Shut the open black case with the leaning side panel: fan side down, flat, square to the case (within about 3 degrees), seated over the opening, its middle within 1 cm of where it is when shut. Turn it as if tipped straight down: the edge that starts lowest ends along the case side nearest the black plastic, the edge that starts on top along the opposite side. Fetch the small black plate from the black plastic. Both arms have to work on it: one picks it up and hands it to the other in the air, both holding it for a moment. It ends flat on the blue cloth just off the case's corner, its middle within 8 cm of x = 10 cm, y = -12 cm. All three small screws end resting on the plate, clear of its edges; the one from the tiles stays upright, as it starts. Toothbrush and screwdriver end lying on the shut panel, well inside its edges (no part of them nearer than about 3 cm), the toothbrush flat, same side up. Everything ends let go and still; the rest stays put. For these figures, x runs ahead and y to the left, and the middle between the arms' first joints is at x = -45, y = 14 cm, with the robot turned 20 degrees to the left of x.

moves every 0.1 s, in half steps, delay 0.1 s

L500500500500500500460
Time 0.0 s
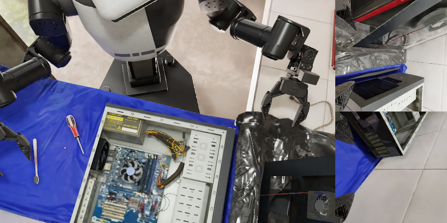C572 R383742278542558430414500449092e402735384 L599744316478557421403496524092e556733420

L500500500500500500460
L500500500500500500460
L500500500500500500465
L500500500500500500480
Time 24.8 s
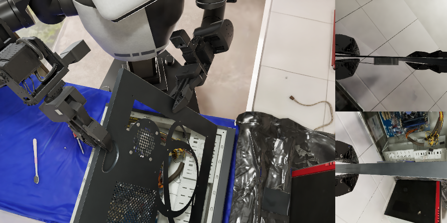C572 R470666282552569450573434484018e360656339 L507698315460475412425564516005e552714456

R494520501498500498490 L496516501
R494520501 L496516501498502498497
R494520501500500498490 L496514501498502498497
R494514499 L498510502
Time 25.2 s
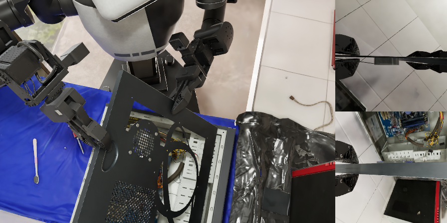C572 R469670283554568450572432485018e358657342 L507702315460475412426566515005e552714456

R494514499500502498490 L498508502498500498497
R494512499 L496508501
R494514497500502498490 L496508501
R496512497 L498506502498502498497
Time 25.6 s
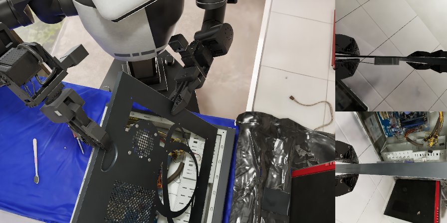C572 R468672283554567449571431485018e356658345 L507703315460475412427567515005e552714455

R496512497498500498490 L498506502
R496510497 L496506503
R494512499 L496506503
R494512499 L496506503498502498497
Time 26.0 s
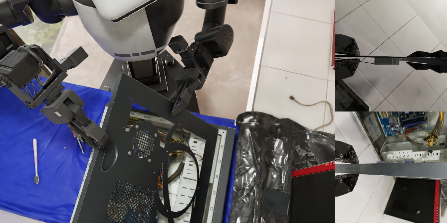C572 R468674284555566449570430486018e355658347 L507705315459475412428568515005e553715455

R494512497500502498490 L496506503
R494512497 L496506501
R494512497 L496506501498502498497
R494512497500502498490 L496506503
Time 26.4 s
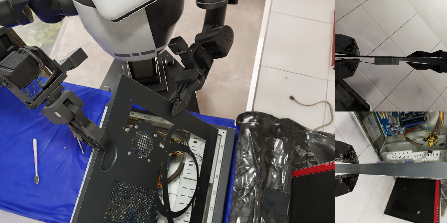C572 R467675284556565449569429486018e354659349 L507706315459475412429569514005e553715454

R494512497 L496506503
R496508497 L496504503
R498504498 L496502503
R498504498 L496502503
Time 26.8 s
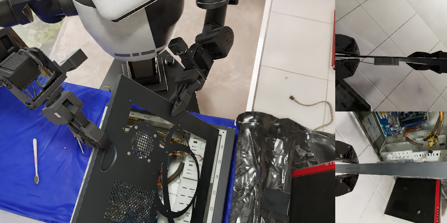C572 R467676284556564448569429486018e353659350 L507707315459475412429569514005e553715454

R498504498 L496502503
R498504498 L496502501
R498502498 L496502501
L496502501
